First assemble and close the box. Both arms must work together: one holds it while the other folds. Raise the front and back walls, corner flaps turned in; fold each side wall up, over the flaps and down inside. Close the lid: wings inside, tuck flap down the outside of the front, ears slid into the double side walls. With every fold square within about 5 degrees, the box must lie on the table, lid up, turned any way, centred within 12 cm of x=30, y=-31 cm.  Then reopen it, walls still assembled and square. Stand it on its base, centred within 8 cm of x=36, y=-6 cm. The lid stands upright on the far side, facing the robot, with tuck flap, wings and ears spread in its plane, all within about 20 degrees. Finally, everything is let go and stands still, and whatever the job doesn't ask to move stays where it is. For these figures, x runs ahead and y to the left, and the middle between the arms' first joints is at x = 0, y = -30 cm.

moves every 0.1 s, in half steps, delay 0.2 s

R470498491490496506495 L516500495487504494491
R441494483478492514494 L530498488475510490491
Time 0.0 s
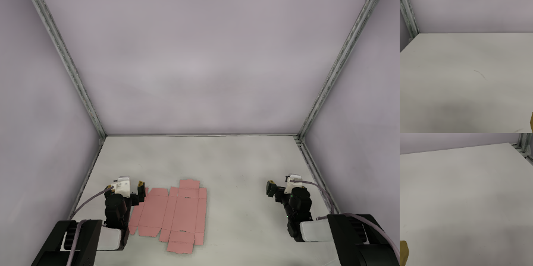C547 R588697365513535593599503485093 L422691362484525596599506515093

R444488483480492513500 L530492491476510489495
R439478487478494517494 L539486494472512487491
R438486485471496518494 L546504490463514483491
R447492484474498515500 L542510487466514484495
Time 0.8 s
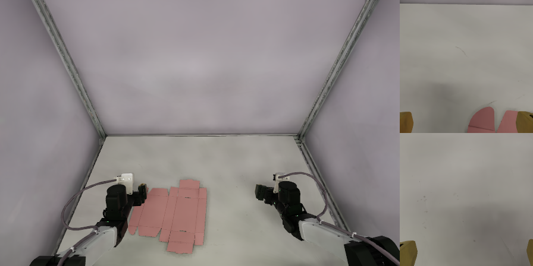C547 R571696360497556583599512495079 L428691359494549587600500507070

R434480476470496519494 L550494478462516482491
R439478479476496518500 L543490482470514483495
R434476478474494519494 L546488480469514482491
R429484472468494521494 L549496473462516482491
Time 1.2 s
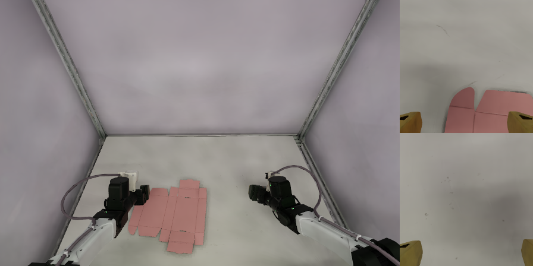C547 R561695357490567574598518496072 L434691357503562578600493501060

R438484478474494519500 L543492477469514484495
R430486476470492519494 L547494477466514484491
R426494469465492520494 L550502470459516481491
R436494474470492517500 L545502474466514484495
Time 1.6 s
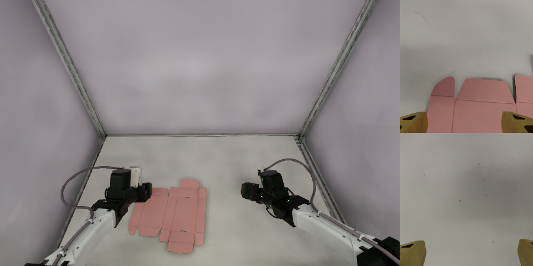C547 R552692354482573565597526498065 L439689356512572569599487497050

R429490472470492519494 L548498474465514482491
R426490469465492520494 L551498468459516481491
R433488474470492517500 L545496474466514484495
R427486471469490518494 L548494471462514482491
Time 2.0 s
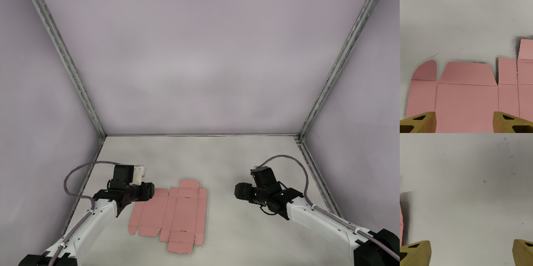C547 R542692351473580554594533498057 L444690353520581556598479494037

R423486466465490520494 L550494463459516481491
R435488473470492517500 L544494469465514482495
R427486468467492519494 L547492465462514482491
R422486464462490519494 L552492459457516480491
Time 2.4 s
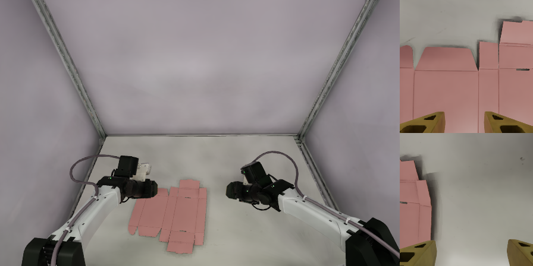C547 R531690349464584541592540498050 L450689352529586541596472492027

R433486469470492517500 L545492466463514483495
R428486465467490519493 L549492461462516482491
R431486463466490517494 L547492455459516481491
R434484471468490516500 L545490462463514483500
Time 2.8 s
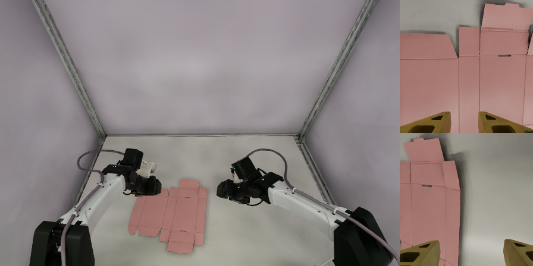C547 R521689346455585528588547497044 L455689350537589526593464492016

R437484469471490514495 L545488462463516483491
R446486468473492513495 L541488460466516484492
R450486470474494512500 L539488461466516484500
R457488473478494510500 L535488461470514486500
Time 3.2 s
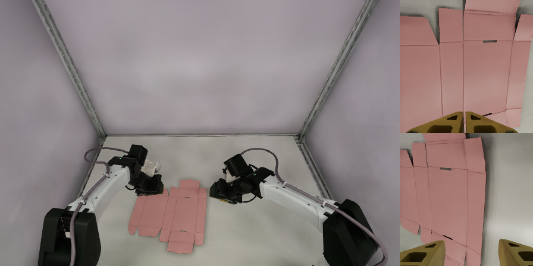C547 R512688343448584515585553495036 L460688349543589512590457493000

R467488478483496506500 L527488464475512487500
R474488481487498506500 L528486466482510490500
R475488483491498504500 L527486468486508493500
R476490485492498503500 L531486471488506493500
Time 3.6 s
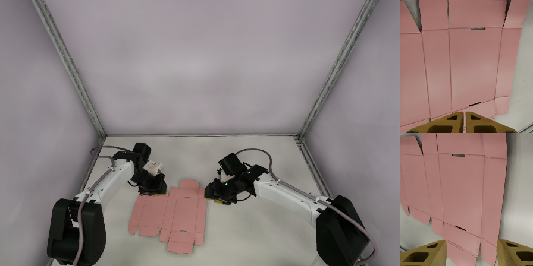C547 R507687341445583508583556493035 L463688347547588502588453494000

R478490488492498503500 L526486474490504495500
R479490490494500502500 L523486476490502495500
R477490491494500502500 L523486476490502495500
R479490490494500502500 L521484477491502494500
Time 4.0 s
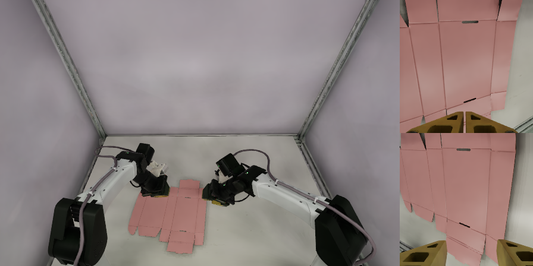C547 R505687340444583507582556492035 L466688345548588499588453492000

R481490493 L519484478491502494500
R485492495 L516486480491500494500
R488492496 L514486481491500494500
R488492496 L513486482492500495500
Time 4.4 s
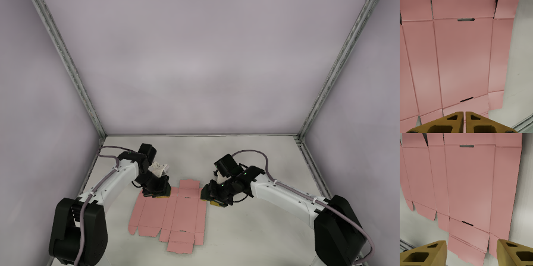C547 R504687339444583506582556491035 L467688345548588498588452492000

R488492496 L513486482492502495500
R488492496 L513486482492502495500
R489492498 L511484484494502494500
R489490498 L511486484492502495500
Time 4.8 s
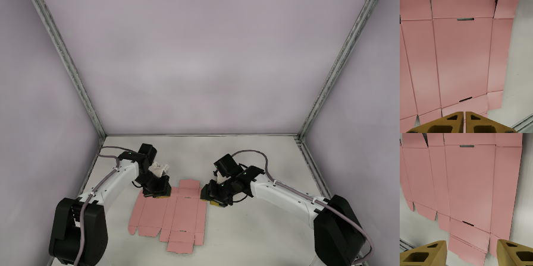C547 R504687339444583506582556491035 L468688344548588498588452493000

R492492495 L511486484492502495500
R496496493 L511486484492502495500
R496496493 L511486484494502494500
R496496493 L511486484494502494500
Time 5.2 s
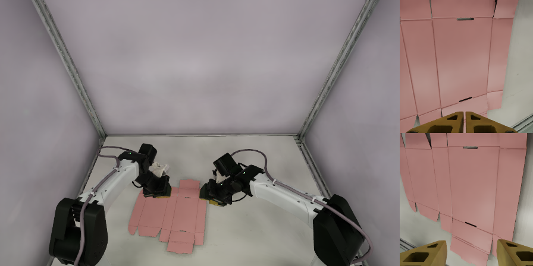C547 R503686340444582506582557491035 L468688344548588498588452493000

R496496493 L509486485492500495500
R496496493 L507486486492500495500
R496496493 L507486486493500497500
R496498493 L507486486495502496500
R498500494 L507486486495502496500
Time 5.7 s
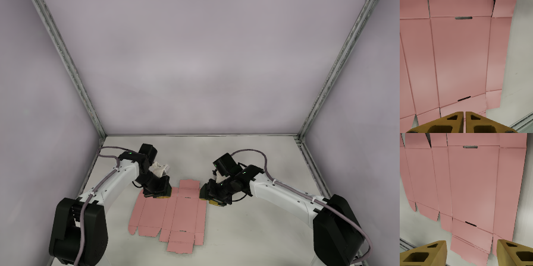C547 R503686339444582506582557491035 L468688344548588498587452493000

R500500496 L506486487495502496500
L506486487495500496500
L507486486495500496500
L506486487495500496500
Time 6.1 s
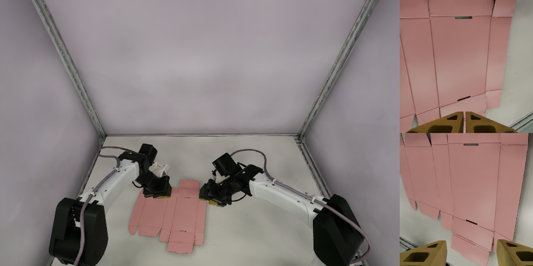C547 R502686339444583505582556491035 L468688344548588498587452493000

L506486487495502496500
L506486487495502496500
L506486487495500496500
L507486486495500496500
L506486487495500496500
R502526499 L515516486495502496500
R503552498 L522544483495502496500
R502554496 L524548482495500496500
R506572494 L526562485
R503574498 L528570496
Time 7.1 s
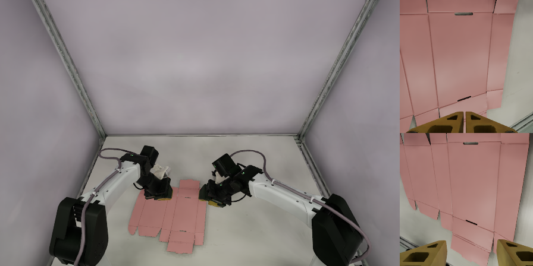C547 R502687339443582505582557491035 L469690343548588496587452493000

R502562499 L523562499
R501558502 L524564501
R499548503505498504500 L524558504
R501546502505498504500 L524558501
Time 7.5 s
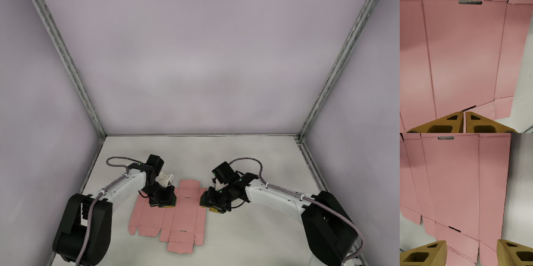C547 R503697337445584503583555489035 L472700340548588495587452494000

R503540501 L519548497
R504540500 L516538499
R504538500 L513532499
R504536500 L511528495
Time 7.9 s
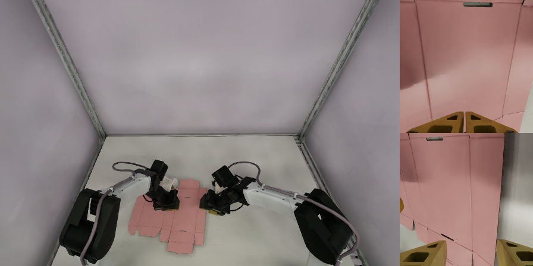C547 R503703337444583503582556490035 L475708340549587496587451494000

R506534498 L509528492
R506532498 L508526490
R506530498 L506522491
R508530497 L505520490
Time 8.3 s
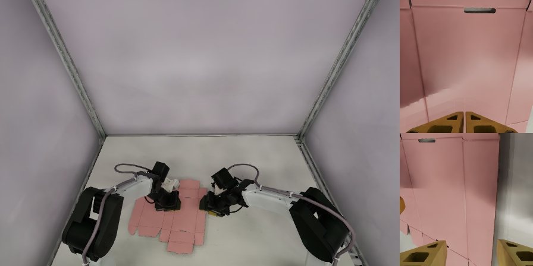C547 R503706338444583503582556490035 L476711341549587497587451494000

R508528497 L505522490
R508526495 L504524488494500499500
R508524495 L503522486493500500500
R508522495 L503520486493502500500
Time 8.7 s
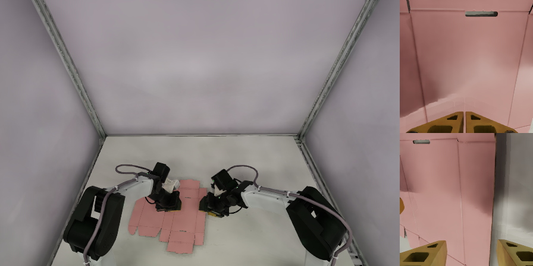C547 R502709338444582504582557490035 L476712342549587498587451494000

R508520495 L502516489
R510518494 L502514489
R510518494 L503510491
R510518494 L503510491
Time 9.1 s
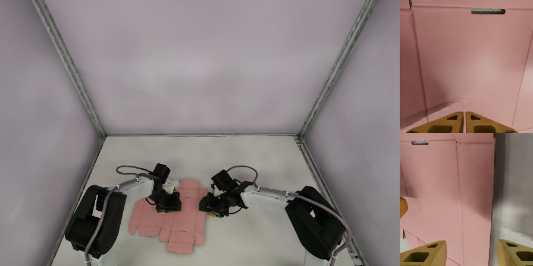C547 R502709338443582504582557490035 L476714341549587497587451494000

R510518494 L503508491
R510518494 L503508491
R510518494 L503510491
R508514495 L503510491
R504506500 L503510491
R502502503 L503508491
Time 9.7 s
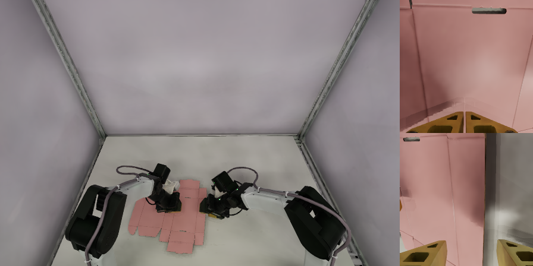C547 R503711337444583503582556490035 L476714341549587497587451494000

R502500503 L503510491
L503508491
R504502502 L503506491
R504502502 L505506492
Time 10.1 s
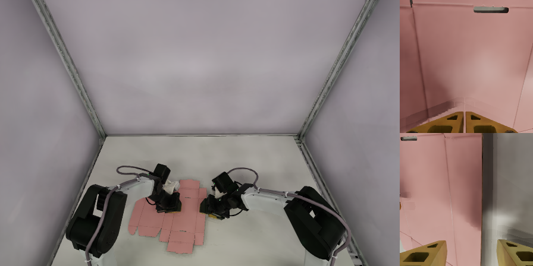C547 R503711337443582504582557490035 L476714341549587496587451495000

R504502502 L503506491
R504502502 L502506492
R503502501 L502506492
L503506493
L502506492
L502506492
L503506493
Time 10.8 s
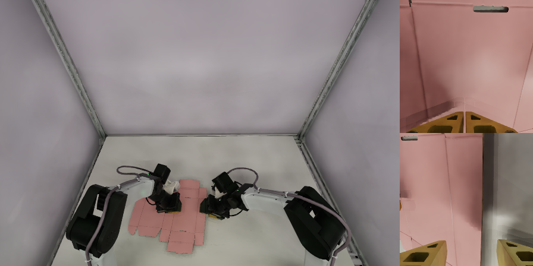C547 R503711337443582504582557491035 L476714341549587496587451495000

L503506493
L502506492
L502506492
L503504493
L503506493
L503508493
L503510493
L503512493
L502512492
L503512491
L503512491
L502514489
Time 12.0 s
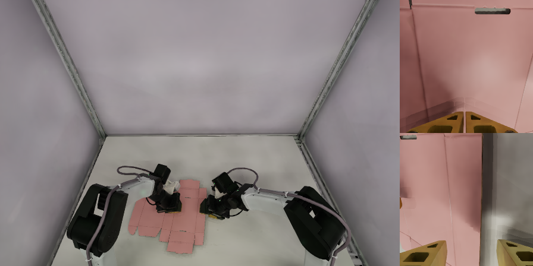C547 R503711337443582504582557491035 L477715341549587496587451495000

L502514489
L501514487
L502514489
L502514489
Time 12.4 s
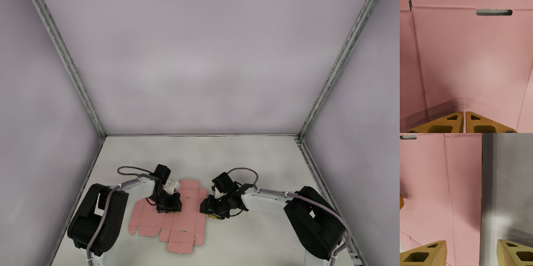C547 R503711337443582504582557491035 L477716341549587496587451494000

L502514489
L502514489
L502516489
L502516489
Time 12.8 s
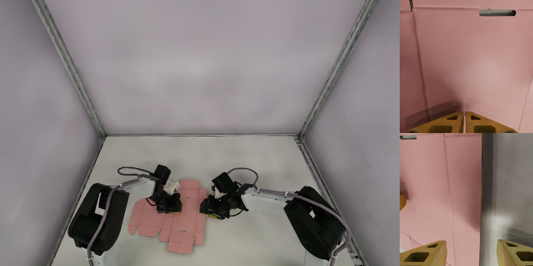C547 R503711337443582504582557491035 L477717341549587497587451494000

L501514487
L501512487
L501512487
L501514487
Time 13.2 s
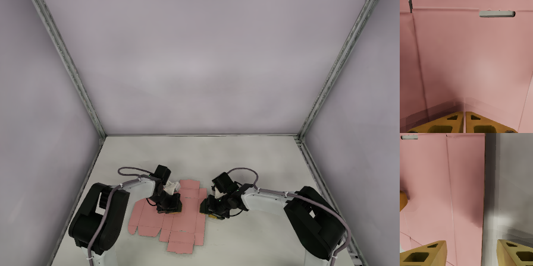C547 R503711337443582504582557491035 L477717341549587497587450494000

L501514487
L501512487
L501512487
L501512487
L501512487
L501512487
L500512488
L500500500500500500500
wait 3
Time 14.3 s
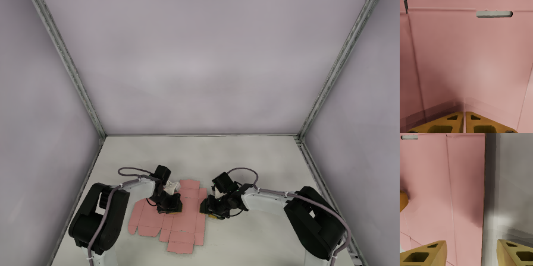C547 R503711337443582504582557491035 L477717341550586497586450494000

R501502502
R500504500
R500504500
R500506500
R501508502
R500508500
R500510500
R500508500
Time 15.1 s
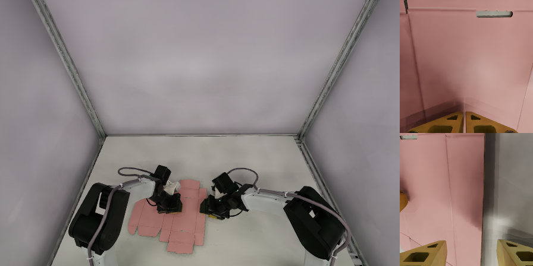C547 R503712337443582504582557491035 L477717341550586497586450494000

R500508500
R500508500
R500510500
R498510501
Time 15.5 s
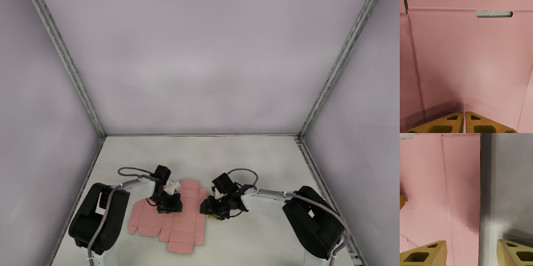C547 R503713337443582504582557491035 L477717341550586497586450494000

R500510500
R498508501
R500510500
R500510500
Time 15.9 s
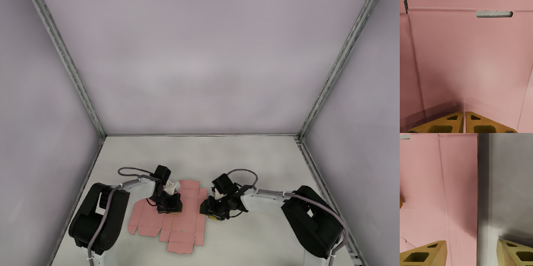C547 R503713337443582504582557491035 L477717341550586497586450494000

R502510499
R503510498
R500500500500500500500
hold
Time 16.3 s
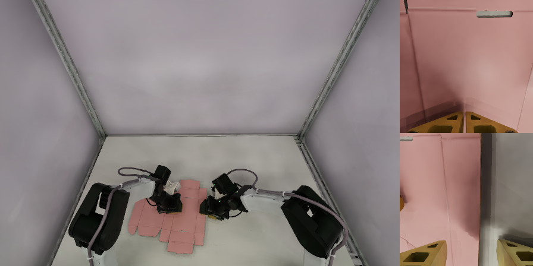C547 R503713337443582504581557492035 L477717341550586497586450494000

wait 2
R502498499
R503496498498500497500 L500500500
R496496498
R489496498
R484496501
R478496502
R472496504
R472496504
R476490503498504497494
R482484505498504497494
R484480505498504497486
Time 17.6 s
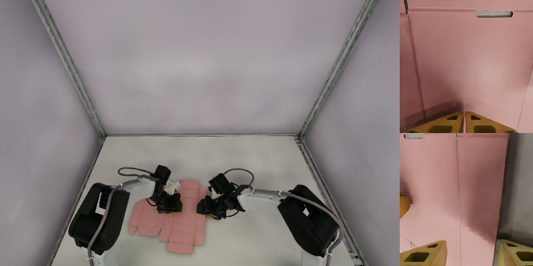C547 R500713337442582504581558493033 L477717341550586497586450494000

R484480508501504497489
R485490507501504497485
R486500504501504497490
R487506506
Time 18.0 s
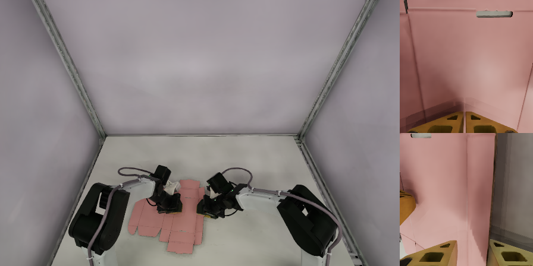C547 R498712337442582503581558493016 L477717341550586497586450494000

R485510507
R487504509
R486498511
R488496510
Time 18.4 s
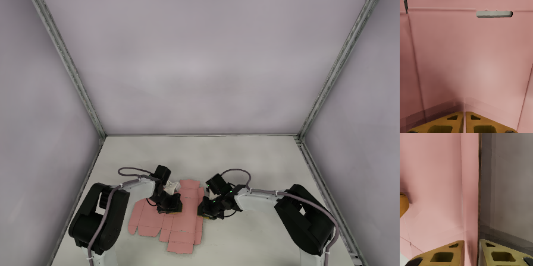C547 R498714336443582502582557492008 L477717341550586497586450494000

R488494510
R488494510
R489494509
R489494509
R489494509
R489494509
R489494509
R489494509
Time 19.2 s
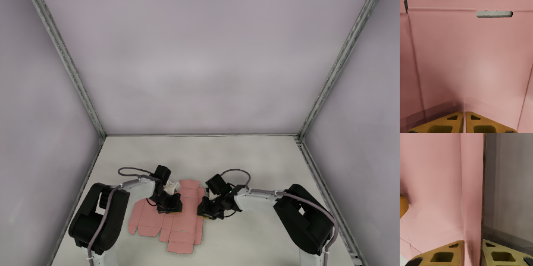C547 R498715336443582502582557492008 L477717341550586497586450494000

R490494511
R492492510
R494492509
R494492506
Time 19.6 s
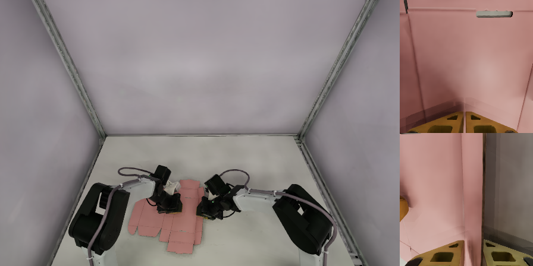C547 R497715337444583503582556491008 L477717341550586497586450494000

R494492506
R494492506
R494492506
R494492506
R494492506
R494492506
R496494505
R497498502
R500500500
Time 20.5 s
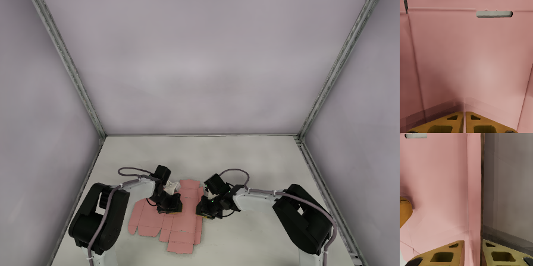C547 R496714337444582504582557491008 L477717341550586497586450494000

hold
R500500500500500500492 L497480499
R500500500500500500492 L494460499
L491442501
